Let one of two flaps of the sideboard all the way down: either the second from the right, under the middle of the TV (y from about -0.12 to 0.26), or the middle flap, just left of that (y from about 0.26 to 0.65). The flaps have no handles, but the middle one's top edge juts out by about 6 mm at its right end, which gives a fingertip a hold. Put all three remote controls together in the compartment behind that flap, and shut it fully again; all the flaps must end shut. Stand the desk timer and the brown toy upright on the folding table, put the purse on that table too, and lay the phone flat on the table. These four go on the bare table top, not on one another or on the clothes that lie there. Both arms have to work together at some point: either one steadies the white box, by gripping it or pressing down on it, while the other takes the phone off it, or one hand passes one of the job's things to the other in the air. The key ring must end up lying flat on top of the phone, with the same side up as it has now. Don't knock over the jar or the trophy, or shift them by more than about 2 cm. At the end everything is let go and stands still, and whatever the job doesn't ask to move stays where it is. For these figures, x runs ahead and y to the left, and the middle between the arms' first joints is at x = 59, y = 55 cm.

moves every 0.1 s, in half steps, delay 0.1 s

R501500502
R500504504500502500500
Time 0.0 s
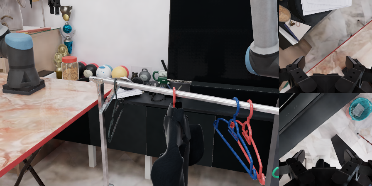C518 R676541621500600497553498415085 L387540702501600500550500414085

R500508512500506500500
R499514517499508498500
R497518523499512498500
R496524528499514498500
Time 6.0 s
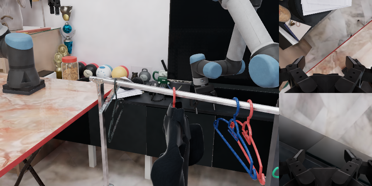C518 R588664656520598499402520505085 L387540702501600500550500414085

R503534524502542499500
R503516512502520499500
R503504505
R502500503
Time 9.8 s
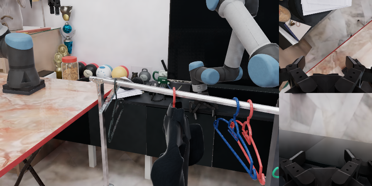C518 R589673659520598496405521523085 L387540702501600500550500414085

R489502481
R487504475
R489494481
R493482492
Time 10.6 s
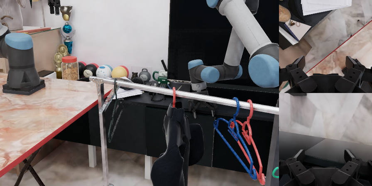C518 R587669656520598496405521522085 L387540702501600500550500414085

R502500503498476501500
R502504503500480500500
R503512501500490500500
R502518499
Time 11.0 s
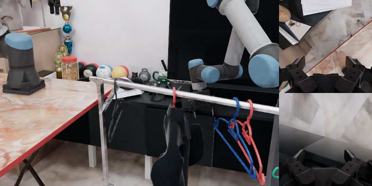C518 R587670657521598498403521509085 L387540702501600500550500414085

R501516497
R500514500
R499514503
R499516503
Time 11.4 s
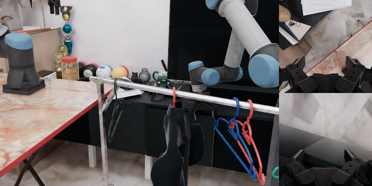C518 R588672656521598498403521509085 L387540702501600500550500414085

R498510504
R498504504
R496502498
R496502493503500501500
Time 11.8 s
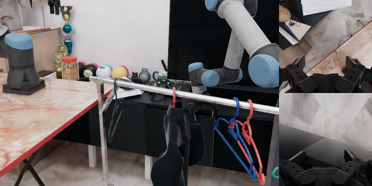C518 R588674656521598498403521509085 L387540702501600500550500414085

R494504490504500500500
R494504490
R495504489502500499500
R495504489
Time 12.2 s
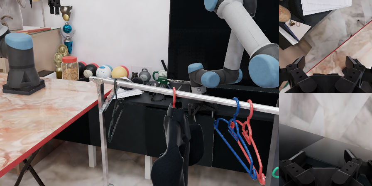C518 R587674655521598500403521510085 L387540702501600500550500414085

R495504491502498499500
R497504490
R497504490
R497504490502500499500
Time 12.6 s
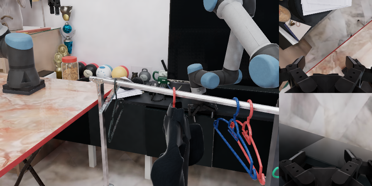C518 R587674654522598501403522510085 L387540702501600500550500414085

R495504491
R495504491
R497504490
R497504490500500500500
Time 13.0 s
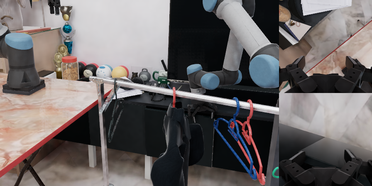C518 R586674653523597502403522510085 L387540702501600500550500414085

R497504490
R497504490503500501500
R497504490
R495504491
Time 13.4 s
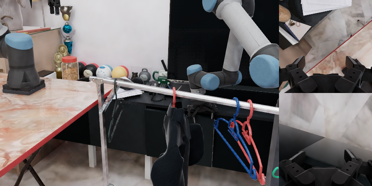C518 R586674652522597504403522511085 L387540702501600500550500414085

R495504491
R498502492
R499502494
R497502495
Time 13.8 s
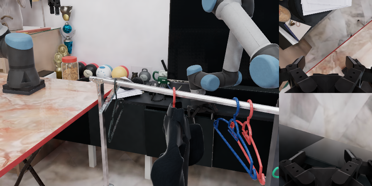C518 R586675651522597504403522511085 L387540702501600500550500414085

R496502498
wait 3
R494506487505500497500
R491508477510500497500
R488512470513500494500
R489510474510500497500
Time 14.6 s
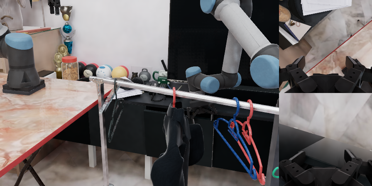C518 R584676648524597509403523512085 L387540702501600500550500414085

R490512471511498495500
R491510470511498495500
R489512467513498494500
R494508478509500495500
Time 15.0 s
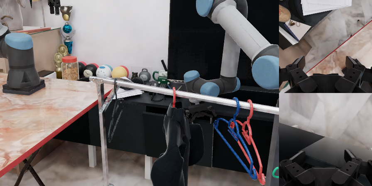C518 R583677644527595517404525513085 L387540702501600500550500414085

R507500484509496488500
R522492489509490480500
R526488489513488478500
R527490491513484478500
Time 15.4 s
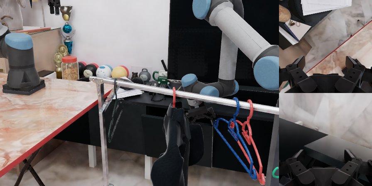C518 R585676641536590524407534511085 L387540702501600500550500414085

R529490490513480478500
R523494491507482481500
R516500492501474490500
R511506495497466495500
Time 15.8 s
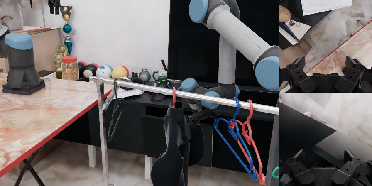C518 R589675640542584534410543502085 L387540702501600500550500414085

R513508494496456493500
R513508494496456493500
R515508493496456493500
R516510495494456494500
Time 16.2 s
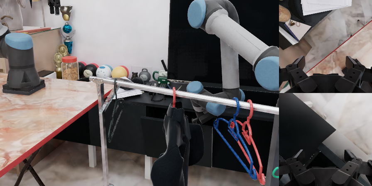C518 R591676639534584543415546476085 L387540702501600500550500414085

R510510497492456495500
R503510498491456496500
R496510498489456497500
R495512499489456497500
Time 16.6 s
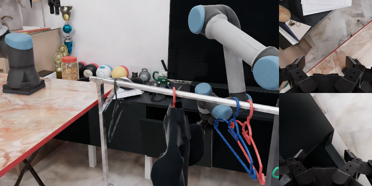C518 R592678639523585547426547451085 L387540702501600500550500414085

R493512500489456497500
R491510501487458498500
R490510499487458498500
R490510499487458498500
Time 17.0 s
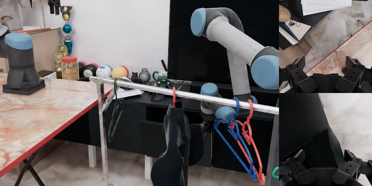C518 R589680639511589545444543429085 L387540702501600500550500414085

R491510501489456497500
R491510501487458498500
R492512495491460505500
R493512492495462515500
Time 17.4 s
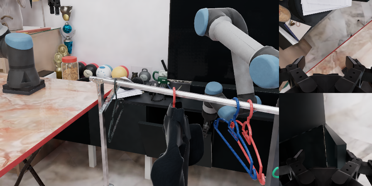C518 R587682639500592540466537414085 L387540702501600500550500414085

R497512488499466526500
R498512485501470532500
R499512482500474535500
R499512482500474535500
